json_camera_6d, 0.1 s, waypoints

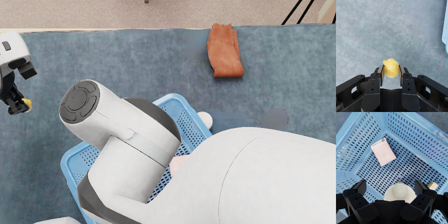R -46 101 768, 24 35 90, -37 89 -25, 85. L -343 -26 774, 0 36 93, 52 80 -31, 25. Camera 891, 0 -35 -94
{"right": {"position": [-0.046, 0.101, 0.768], "rotation": [0.896, 0.275, -0.348, -0.372, 0.894, -0.251], "gripper": 0.085}, "left": {"position": [-0.343, -0.026, 0.774], "rotation": [0.854, -0.486, 0.185, 0.520, 0.798, -0.306], "gripper": 0.025}}

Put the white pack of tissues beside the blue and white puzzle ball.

{"right": {"position": [-0.010, 0.100, 0.770], "rotation": [0.909, 0.140, -0.392, -0.258, 0.929, -0.265], "gripper": 0.085}, "left": {"position": [-0.343, -0.026, 0.774], "rotation": [0.854, -0.486, 0.186, 0.520, 0.798, -0.303], "gripper": 0.000}}
